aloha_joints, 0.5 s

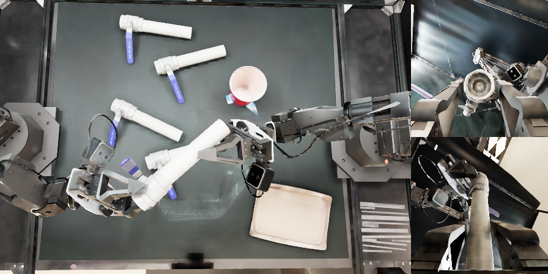R joints -1 -2 46 -22 -61 -106, -54 -2 312, -30 92 27, -41 -37 83, 32. L joints -41 -7 53 -45 -75 -81, -133 84 315, 11 -95 30, -35 -32 -88, 42. Camera -116 6 863, 15 -3 -99, 0 -100 4
[-0.716, -0.116, 0.933, -0.786, -1.307, -1.408, 0.63, -0.017, -0.033, 0.809, -0.384, -1.069, -1.842, 0.48]

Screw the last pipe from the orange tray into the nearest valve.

[-0.814, -0.096, 0.961, -0.956, -1.158, -1.060, 0.00, 0.122, -0.002, 0.864, -0.175, -0.918, -1.621, 0.00]
